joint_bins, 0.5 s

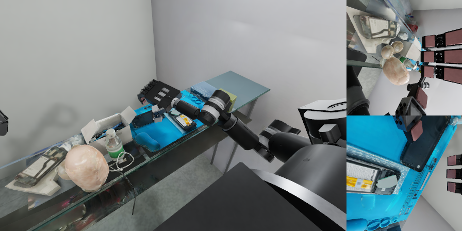R joints 137 -60 -116 -100 18 42 5, 671 -337 53, 41 68 -61, 83 -56 -5, 100, tips -31 88 163, 22 193 214, 18 219 189, 19 239 159. L joints 7 52 146 82 23 25 41, 588 174 282, -59 -78 19, -74 62 26, 40, tips -21 -99 156, -32 -139 155, -37 -159 131, -36 -177 103. Torso joints 166. Base. Head -36 41. Camera 96 -37 595, 61 -43 -66, -58 -82 0

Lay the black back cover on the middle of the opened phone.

127 126 128 128 126 128 129 217 128 128 128 128 128 128 128 128 128 128 128 128 128 128 128 128 128 128 128 82 128 128 128 128 128 128 128 128 128 128 128 128 128 128 128 128 128 128
